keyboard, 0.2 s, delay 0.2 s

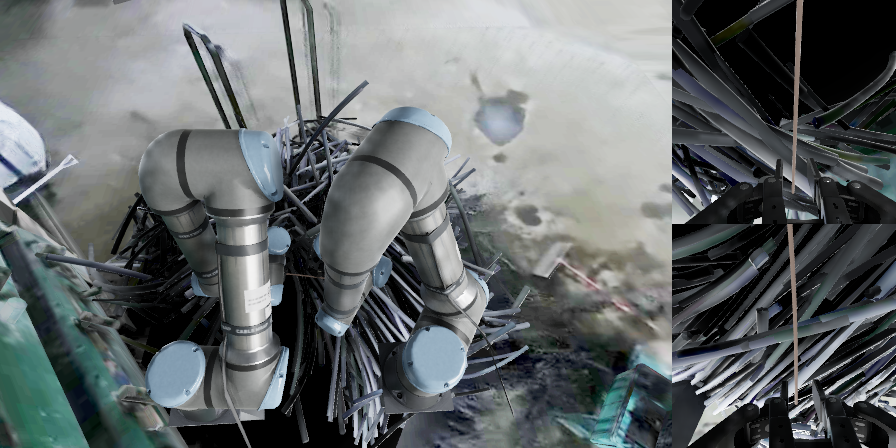R 68 1075 442, 27 96 9, 20 -14 97, 27. L -281 1072 487, -44 88 17, -10 14 -99, 28. Camera 1164, 1 86 52, 100 -1 0

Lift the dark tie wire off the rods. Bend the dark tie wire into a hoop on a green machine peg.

R> d1 f2 L> a1 f2 x1
